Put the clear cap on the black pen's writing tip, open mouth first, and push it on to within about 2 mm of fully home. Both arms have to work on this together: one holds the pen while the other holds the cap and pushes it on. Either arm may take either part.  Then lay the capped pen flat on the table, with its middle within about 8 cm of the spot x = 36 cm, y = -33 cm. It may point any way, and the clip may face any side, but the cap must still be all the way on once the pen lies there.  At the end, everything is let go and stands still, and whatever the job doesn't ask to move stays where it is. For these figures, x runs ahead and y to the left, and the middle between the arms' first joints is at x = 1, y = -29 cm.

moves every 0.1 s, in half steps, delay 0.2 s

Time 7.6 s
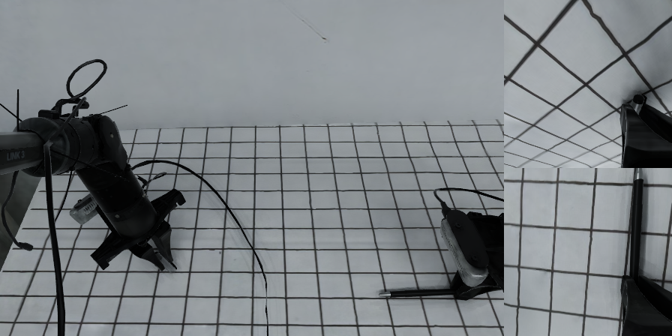C548 R569637315471595490496509600007 L466637328524596486566494575009

R426460529500522500494 L547456520502468499491
R421466524501524502494 L551464518502468499491
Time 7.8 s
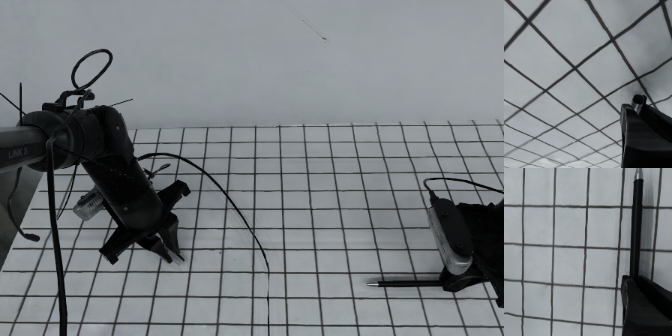C548 R563634317471595492500509600007 L470635330525596489559494580009

R422470522501522502494 L553468517502468499491
R420478518501522502494 L558470519503468498491
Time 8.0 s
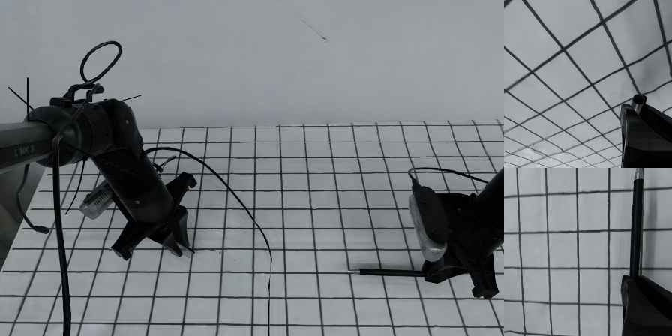C548 R557632319471595494506509599007 L474633331525596490553495585009

R424484518503522501494 L559470520504468500491
R433490517503520501494 L555472521504472500491
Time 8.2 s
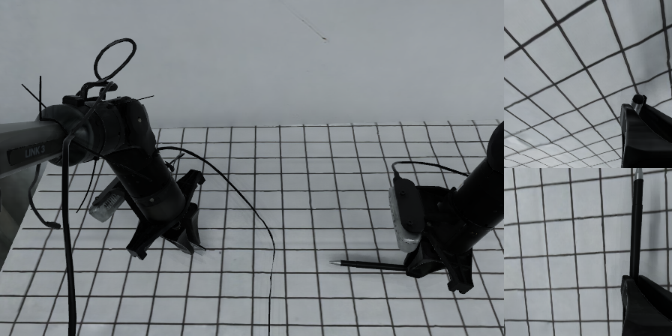C548 R552631319471595494510509599007 L477632331525596491547496588009

R445490517504518500494 L546474519506476499491
R464490515504512500494 L528480516504484500491
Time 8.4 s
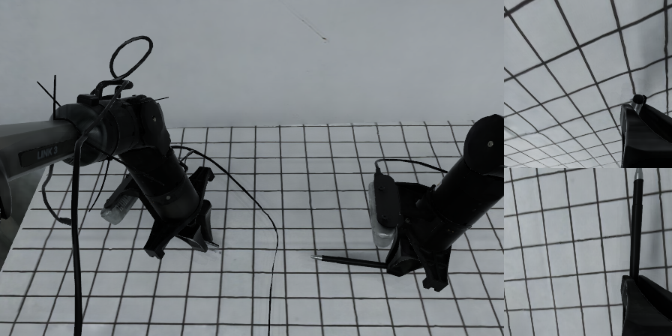C548 R544630320470595495516510598007 L483631331526596493538496593009

R472490512504510500494 L523484512504490500491
R477492512504508500494 L523484512505492501491
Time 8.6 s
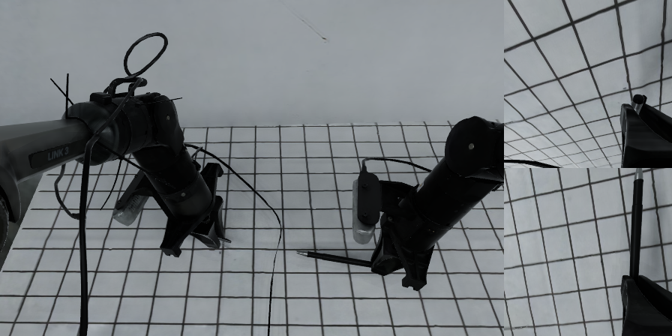C548 R540630320470595496520510597007 L486630332526596495533496594009

R477492512504508500494 L524486509505494501491
R478490511504506500494 L522486510505494501491
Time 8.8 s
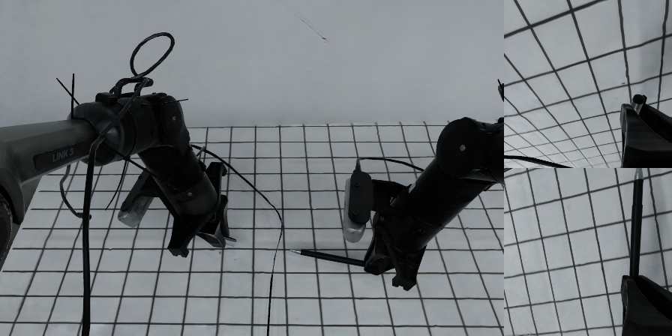C548 R539630320470595497521510597007 L488630332527596495531496595009

R481490511504506500494 L518486510505496501491
R483490510504504500494 L514488512505496501491
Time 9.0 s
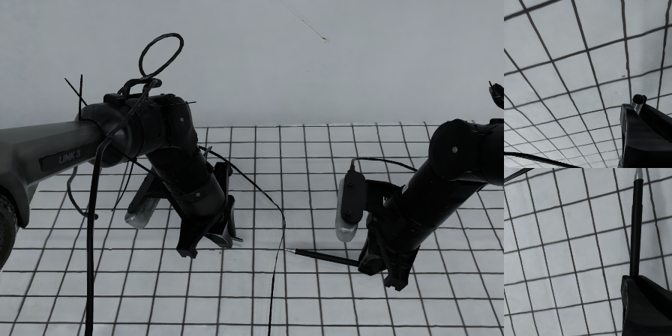C548 R537630320470595497523510597007 L490630331527596496529496596009

R483490510504506500494 L514488512
R484490512504504500494 L513488511505496501491
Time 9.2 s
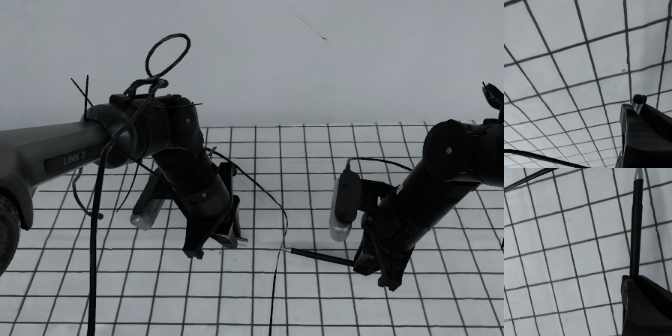C548 R535630320470595497525510596007 L492629331527596496528496596009

R489492513504504500494 L507488512
R496492512 L503488512
